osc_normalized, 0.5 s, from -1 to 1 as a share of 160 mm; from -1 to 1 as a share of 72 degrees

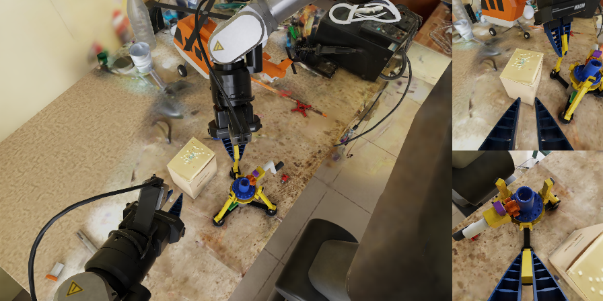R 320 -67 110, -36 34 -87, 69 72 0, 10. L 366 110 146, 22 -84 -50, -97 -25 0, 20. Camera 156 215 733, 27 -40 -88, -82 -57 0

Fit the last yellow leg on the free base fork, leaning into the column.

[-0.003, -0.002, -0.032, 0.000, 0.000, 0.000, 1.00, 0.000, 0.000, 0.000, 0.000, 0.000, 0.000, 0.59]
